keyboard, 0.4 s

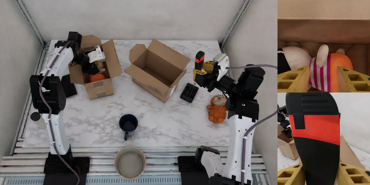R 242 599 443, -68 17 72, 73 -1 69, 35. L -195 846 620, 50 84 21, 31 5 -95, 32. Camera 973, 2 87 49, 100 -3 0

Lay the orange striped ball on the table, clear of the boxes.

R> x35 L> d3 f4 s2 k1 j1 x1
